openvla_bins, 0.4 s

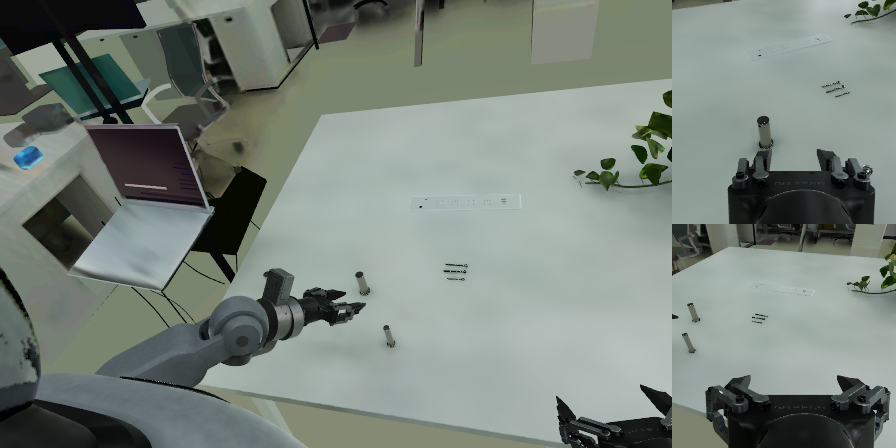R 346 221 555, 12 -15 98, 97 -20 -14, 102. L 36 161 901, 66 -2 75, 72 30 -62, 56. Camera 801, -25 -71 -65

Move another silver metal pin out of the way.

128 128 128 128 128 128 255 120 109 153 128 127 127 155
